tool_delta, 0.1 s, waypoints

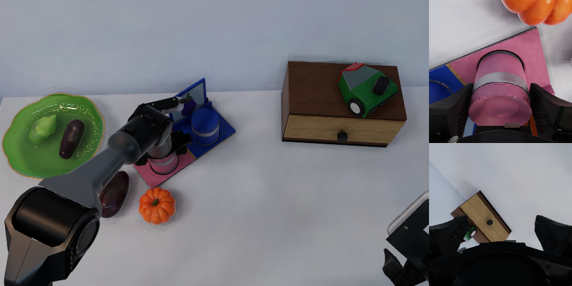R 323 660 193, 9 75 66, -63 56 -54, 96. L -140 797 427, -7 97 25, -97 0 -26, 66. Camera 855, -2 87 49, 100 2 0

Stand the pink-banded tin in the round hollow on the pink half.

R500500499500500500501 L500500501499500501533
